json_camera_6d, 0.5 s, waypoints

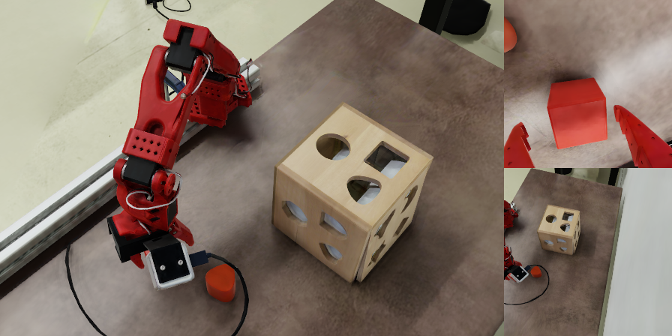R -123 113 728, -7 70 71, -88 29 -37, 61. Camera 696, 0 -58 -82
{"arm": {"position": [-0.123, 0.113, 0.728], "rotation": [0.468, 0.655, -0.593, -0.881, 0.292, -0.373], "gripper": 0.061}}

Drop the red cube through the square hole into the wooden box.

{"arm": {"position": [-0.122, 0.115, 0.730], "rotation": [0.473, 0.656, -0.588, -0.878, 0.299, -0.373], "gripper": 0.000}}
